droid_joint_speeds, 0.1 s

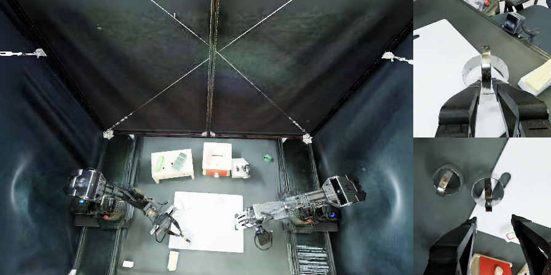R joints 12 -11 30 0 69 -103, -57 -182 138, 0 1 -100, -43 90 1, 42. L joints -1 -2 66 45 -47 -18, -119 126 83, -54 -74 -41, -80 59 -1, 11. Camera -210 16 1240, 46 -1 -89, 2 -100 2

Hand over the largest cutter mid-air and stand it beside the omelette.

[-0.01, 0.01, -0.01, 0.00, 0.00, 0.00, 0.32, -0.01, -0.05, -0.02, 0.05, 0.08, -0.10, 1.00]
